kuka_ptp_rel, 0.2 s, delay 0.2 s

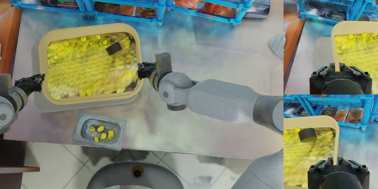R joints -129 -65 77 112 151 -2 29, 512 8 147, 47 36 -81, 32 -92 -22, 13. L joints 133 -12 -85 -124 -117 37 -33, 446 357 143, 60 -14 -79, 3 -98 20, 13. Camera 154 -21 1353, 20 1 -98, 7 -100 0

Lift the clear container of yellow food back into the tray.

R: PTP_REL {A1 -0.36, A2 -0.97, A3 0.54, A4 -0.24, A5 0.54, A6 0.50, A7 0.48}
R: GRIP(0.0)
L: PTP_REL {A1 3.84, A2 -0.51, A3 -3.51, A4 0.72, A5 1.03, A6 0.28, A7 2.28}
L: GRIP(0.0)
